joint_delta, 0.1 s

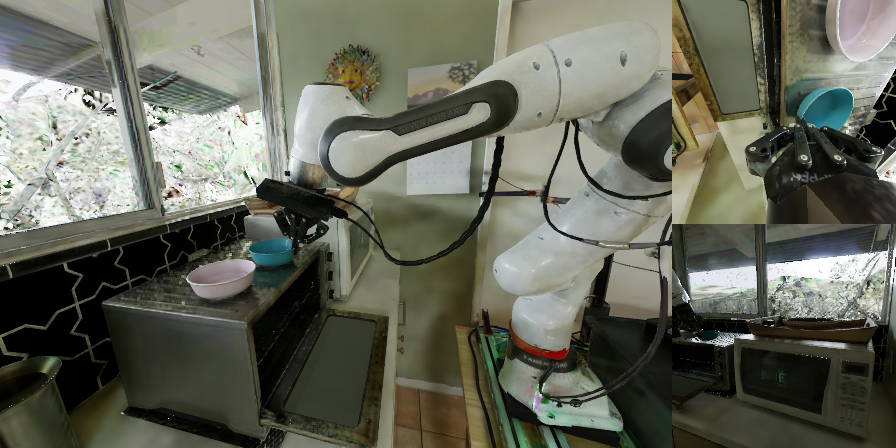R joints -49 -32 62 -119 17 122 91, 539 179 292, 34 -15 -93, 94 12 33, 4. Camera 239 663 476, 37 -90 -23, -93 -37 -4

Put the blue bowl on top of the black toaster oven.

R500505500504497500501497
